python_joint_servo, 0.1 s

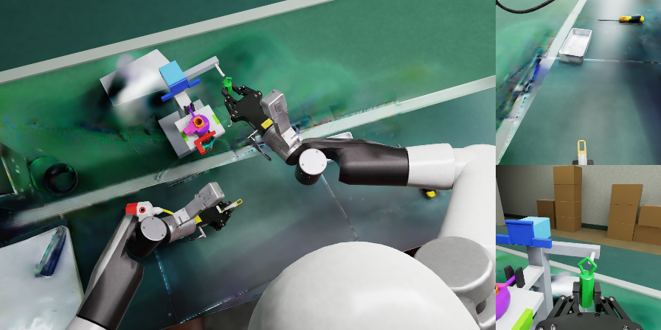R joints 43 55 -70 -110 58 -10 -45, 561 -149 255, 98 20 0, 20 -98 0, 18. L joints -53 39 80 -90 -35 18 -39, 372 -21 52, 0 -76 -65, -100 -1 1, 11. Camera 153 50 1059, 28 -17 -95, -52 -86 0
right.servo_j([0.743, 0.954, -1.218, -1.915, 1.006, -0.168, -0.777])
right.gripper.move(0.018)
left.servo_j([-0.918, 0.673, 1.403, -1.574, -0.604, 0.319, -0.681])
left.gripper.move(0.011)

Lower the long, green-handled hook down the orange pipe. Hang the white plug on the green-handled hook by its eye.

right.servo_j([0.740, 0.955, -1.220, -1.916, 1.004, -0.168, -0.781])
right.gripper.move(0.000)
left.servo_j([-0.919, 0.674, 1.400, -1.575, -0.607, 0.319, -0.682])
left.gripper.move(0.000)
